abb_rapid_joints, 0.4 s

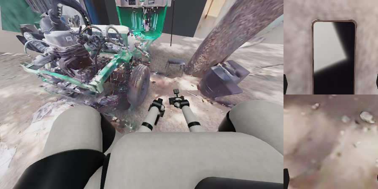R joints 6 14 1 -97 -1 39 0, 585 -285 140, 74 -14 -66, 1 -98 22, 89. L joints 13 -15 -31 -91 -19 70 0, 463 -85 103, 34 -18 -92, -46 -89 0, 89. Torso joints 44. Base. Camera 65 62 763, 69 -1 -73, -1 -100 1
T_ROB_R: MoveAbsJ [6.5,14.2,0.6,-97.1,-0.9,39.3,0.1], vmax, fine, tool0;
T_ROB_R: g_MoveTo 89.4;
T_ROB_L: MoveAbsJ [13.4,-14.6,-31.5,-90.9,-19.3,70.1,-0.1], vmax, fine, tool0;
T_ROB_L: g_MoveTo 89.1;
Set_torso [43.7];
Set_base [0.0,0.0,0.0];

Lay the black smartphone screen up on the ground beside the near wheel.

Stop;
